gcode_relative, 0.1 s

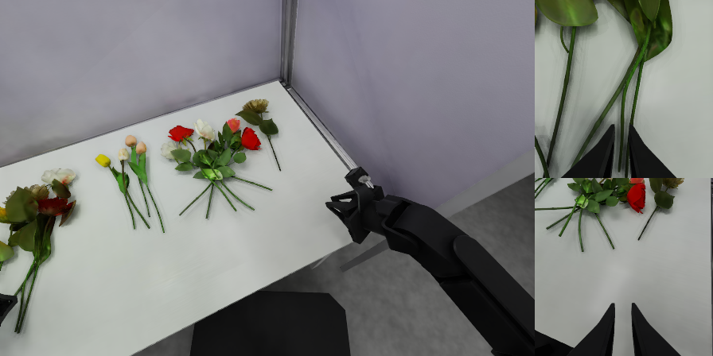R 433 -116 131, 53 56 -64, 72 -69 0, 16. L 226 567 38, 38 12 -92, 33 -95 1, 13. Base. Camera 220 26 607, 50 1 -87, 3 -100 1

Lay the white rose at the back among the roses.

T1 G91 G1 X0.0 Y0.0 Z0.0 A0.0 B0.0 C0.0 S16.4
T2 G91 G1 X0.0 Y0.0 Z0.0 A0.0 B0.0 C0.0 S13.9
